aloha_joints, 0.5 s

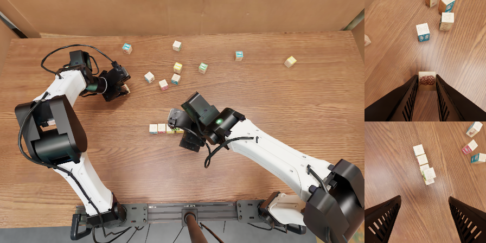R joints 42 92 62 -39 -5 -28, 267 4 113, 24 31 -92, 93 -35 12, 93. L joints 12 126 88 -39 32 68, 465 257 49, 30 -49 -82, -86 -51 -1, 29. Camera 66 33 790, 32 -1 -95, -3 -100 0
[0.218, 2.199, 1.542, -0.687, 0.559, 1.181, 0.31, 0.725, 1.614, 1.089, -0.674, -0.083, -0.484, 0.99]

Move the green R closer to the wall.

[0.223, 2.203, 1.535, -0.689, 0.593, 1.193, 0.20, 0.573, 1.214, 0.682, -0.459, -0.170, -0.365, 1.00]
